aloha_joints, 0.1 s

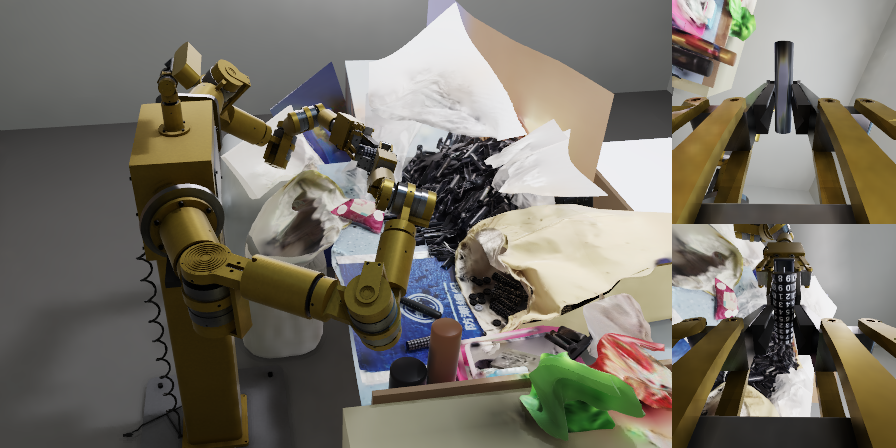R joints 2 41 22 -100 112 44 -89, 419 -28 385, 16 94 -31, 34 24 91, 20. L joints 44 60 -44 -117 -53 21 -120, 413 20 374, 23 -96 17, 34 25 91, 18. Camera 111 -1490 1211, 11 82 -56, 99 -14 0
[0.773, 1.043, -0.772, -2.048, -0.916, 0.374, -2.091, 0.19, 0.038, 0.713, 0.388, -1.749, 1.954, 0.772, -1.549, 0.22]

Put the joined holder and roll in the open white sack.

[0.776, 1.044, -0.772, -2.049, -0.913, 0.372, -2.088, 0.00, 0.038, 0.722, 0.389, -1.740, 1.958, 0.778, -1.553, 0.00]
